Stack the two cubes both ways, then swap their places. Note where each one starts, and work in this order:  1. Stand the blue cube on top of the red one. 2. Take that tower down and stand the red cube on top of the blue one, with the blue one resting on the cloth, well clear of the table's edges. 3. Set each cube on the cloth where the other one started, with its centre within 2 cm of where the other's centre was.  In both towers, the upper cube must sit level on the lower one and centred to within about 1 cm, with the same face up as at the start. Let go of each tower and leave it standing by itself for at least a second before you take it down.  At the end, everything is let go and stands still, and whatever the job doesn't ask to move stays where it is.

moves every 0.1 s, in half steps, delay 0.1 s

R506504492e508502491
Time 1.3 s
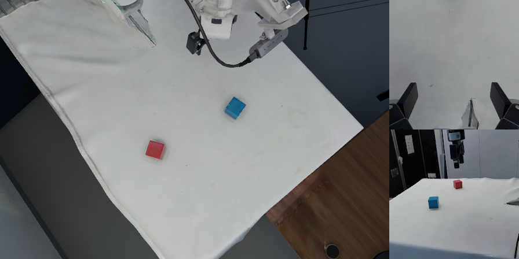C579 R513681346496600502423498437088e443561421

R524518470500494500500e529506466
R550540439499488499500e560514432
R568566415500484497500e583528404
R573586405500482497500e592546390
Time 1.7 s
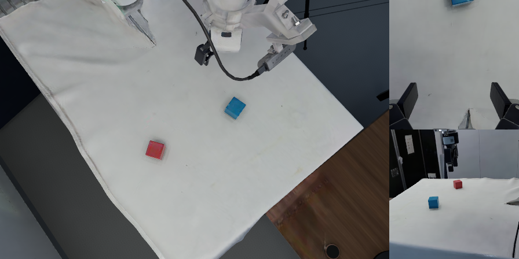C579 R522689336497600501428499430088e452565410

R572598403500482497500e590560390
R566606412499482496500e581570398
R555602427497482497500e567572416
R537584445499486499500e549562438
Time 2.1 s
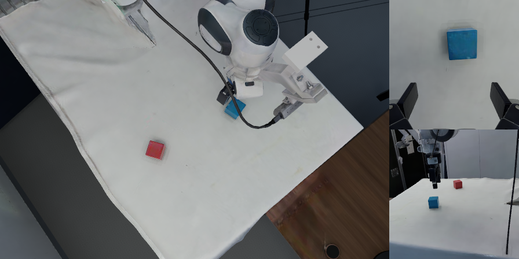C579 R535712318499600500438500421088e468576391

R522548467500494500500e527538465
R509510486e506512489
R501494499
R499494501
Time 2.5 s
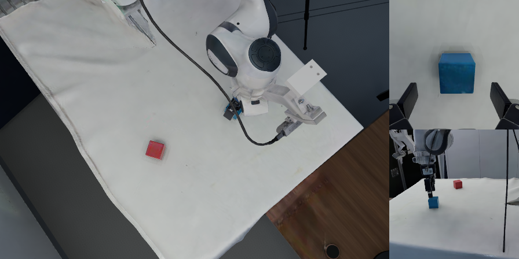C579 R538718314500600500440500420088e474583384

hold
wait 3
R499510496
R498520491
R499538490
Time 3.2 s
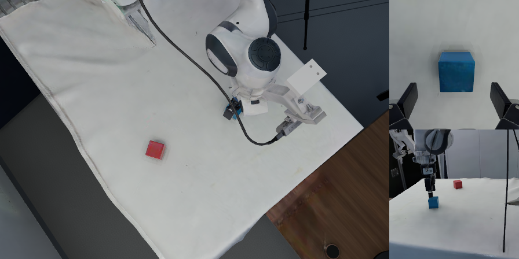C579 R537720313499600501440500420088e474584383

R502546493
R503542497
R503532497
R503520497499500499460
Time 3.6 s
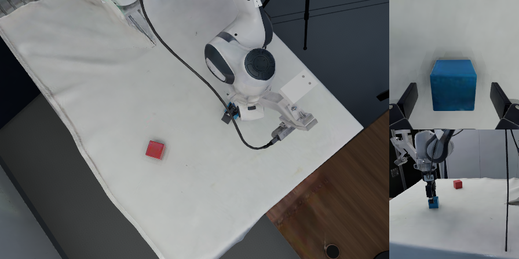C579 R537728312499600501440500420088e476588380

R501514499499500499460
R500508500500500500460
R499502499500500500460
R500500497500500500460
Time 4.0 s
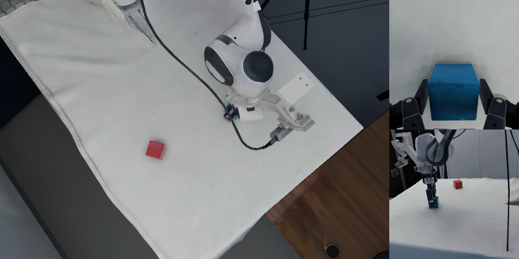C579 R537730312500600500440500420054e477590379

R500500500500500500460
R500488500500498500460
R499472499500498500460
R490448495500500500460
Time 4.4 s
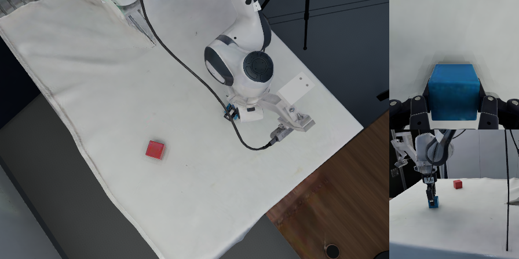C579 R537728312500600500441500419051e475588380

R481436493
R468442488
R461452484500496500490
R453466478501492499490
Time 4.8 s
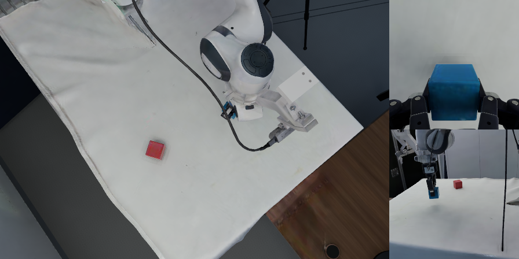C579 R532716309500600500442500419051e470582383

R446472476501492499490
R441482473501492499490
R442488471500490500490
R442494471500490500490
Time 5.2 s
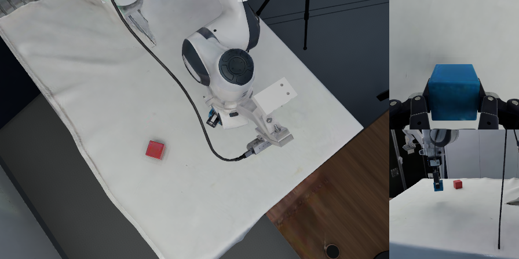C579 R519712302500600500448500415051e465579383

R441496470500490500490
R438498470500488500490
R441498470501488499490
R442498469501488499490
